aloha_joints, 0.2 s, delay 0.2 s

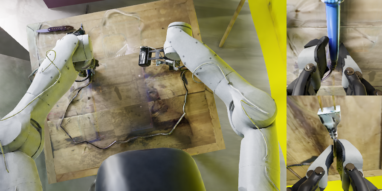R joints -11 -75 -3 -49 -27 -41 67, 510 -131 22, -1 1 -100, 99 -15 -1, 4. L joints 21 -71 -16 -51 13 35 -72, 506 181 16, 0 0 -100, 12 -99 0, 13. Camera 190 -3 1235, 16 -1 -99, -6 -100 0
[0.374, -1.241, -0.284, -0.888, 0.231, 0.617, -1.249, 0.11, -0.188, -1.311, -0.052, -0.860, -0.470, -0.709, 1.166, 0.03]

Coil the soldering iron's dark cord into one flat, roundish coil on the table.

[0.371, -1.240, -0.275, -0.888, 0.221, 0.618, -1.245, 0.00, -0.171, -1.360, -0.106, -0.879, -0.634, -0.923, 1.024, 0.00]
